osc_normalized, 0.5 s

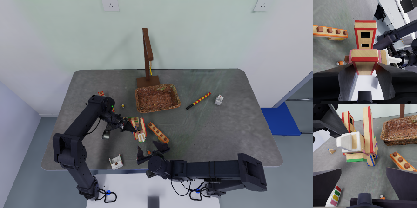R 191 28 167, 78 48 -41, 39 -88 -28, 82. L 256 91 200, -31 -81 -50, -60 -24 76, 31. Camera -92 -8 955, 56 -2 -83, -3 -100 1

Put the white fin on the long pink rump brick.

[0.006, -0.012, -0.005, -0.011, -0.005, -0.017, -0.85, -0.028, -0.017, -0.096, 0.115, 0.356, 0.172, 1.00]
